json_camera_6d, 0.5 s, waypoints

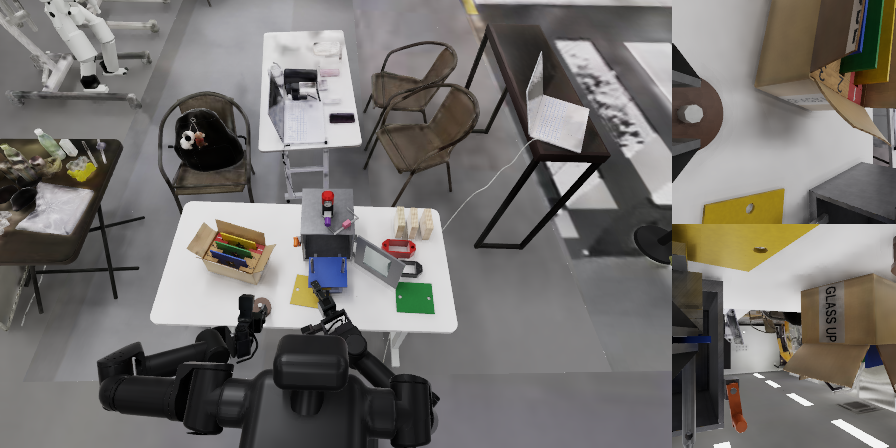R -80 235 1392, -48 -74 48, 2 -56 -83, 5. L -292 314 1351, 3 -27 96, 100 6 -2, 40. Camera 1380, 2 -55 -83
{"right": {"position": [-0.080, 0.235, 1.392], "rotation": [-0.879, 0.387, -0.278, 0.018, -0.556, -0.831], "gripper": 0.005}, "left": {"position": [-0.292, 0.314, 1.351], "rotation": [0.056, -0.961, -0.269, 0.998, 0.062, -0.016], "gripper": 0.040}}

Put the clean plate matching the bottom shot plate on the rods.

{"right": {"position": [-0.080, 0.236, 1.392], "rotation": [-0.879, 0.387, -0.279, 0.019, -0.557, -0.831], "gripper": 0.016}, "left": {"position": [-0.292, 0.314, 1.351], "rotation": [0.056, -0.962, -0.268, 0.998, 0.062, -0.016], "gripper": 0.040}}
